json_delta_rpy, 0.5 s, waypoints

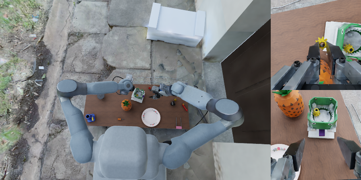R 425 -146 352, 11 56 -82, 98 -18 0, 54. L 473 26 326, 25 -5 -97, -18 -98 0, 12. Camera 70 -38 1529, 31 1 -95, 3 -100 0

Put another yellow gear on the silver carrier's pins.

{"right": {"position": {"x": -0.4, "y": -0.6, "z": -0.5}, "rotation": {"roll": -0.2, "pitch": 0.4, "yaw": -0.3}}, "left": {"position": {"x": 0.6, "y": -51.0, "z": -2.4}, "rotation": {"roll": 0.0, "pitch": -0.2, "yaw": -3.0}, "grip": 0.00}}
